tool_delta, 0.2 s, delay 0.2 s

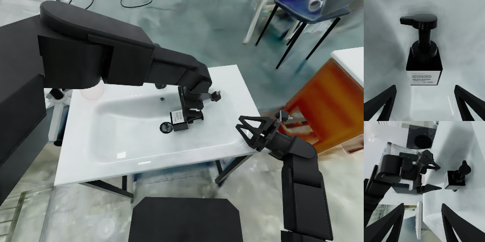R 186 440 246, -78 8 62, 13 99 4, 53. L 13 515 345, -25 97 -4, 15 0 -99, 84. Base. Camera 513, 0 87 50, 100 0 0

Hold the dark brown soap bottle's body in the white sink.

R500500500500500500499 L503498520502499503501 B500500500
